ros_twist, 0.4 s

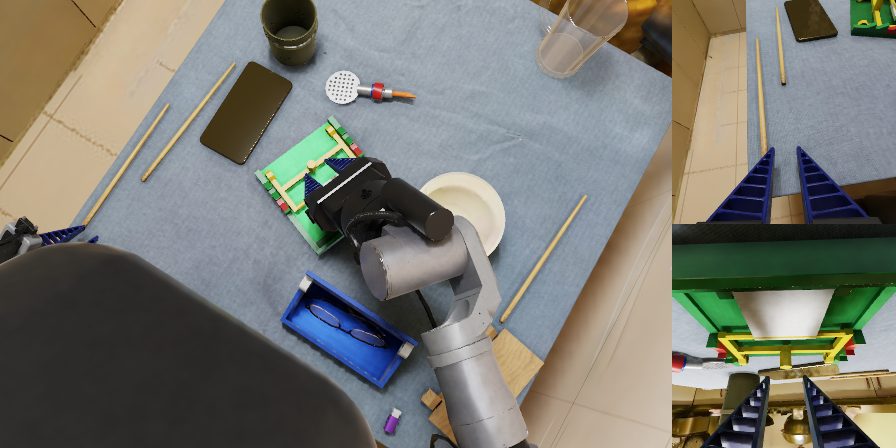R 345 81 54, 22 58 -78, -93 35 -1, 34. L 87 328 33, 81 -7 -59, -12 -99 -3, 24. Camera 167 -56 904, 14 9 -99, 52 -85 0

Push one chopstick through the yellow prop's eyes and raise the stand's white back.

right_twist: {linear: {x: 0.000, y: -0.001, z: 0.000}, angular: {x: 0.00, y: 0.00, z: 0.00}}
right_gripper: {position: 0.035}
left_twist: {linear: {x: -0.008, y: 0.034, z: -0.004}, angular: {x: -0.04, y: 0.03, z: 0.15}}
left_gripper: {position: 0.026}
